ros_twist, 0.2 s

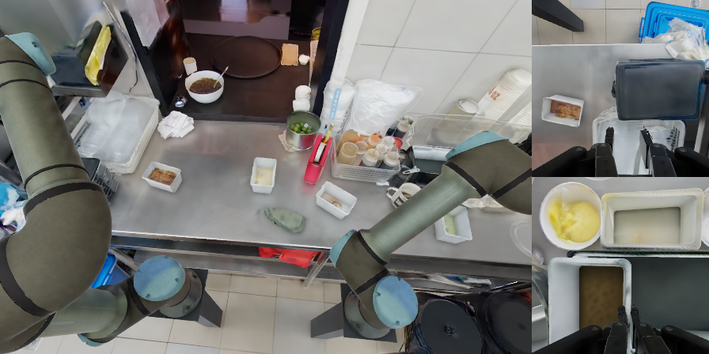R 580 -918 140, -1 -10 -99, 2 99 -10, 6. L 300 682 405, 17 0 -99, 0 100 0, 30. Camera -141 31 957, 55 3 -84, 9 -100 2

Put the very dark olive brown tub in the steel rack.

right_twist: {linear: {x: -0.009, y: 0.014, z: -0.151}, angular: {x: 0.00, y: 0.00, z: 0.00}}
right_gripper: {position: 0.000}
left_twist: {linear: {x: 0.000, y: 0.000, z: 0.000}, angular: {x: 0.00, y: 0.00, z: 0.00}}
left_gripper: {position: 0.030}
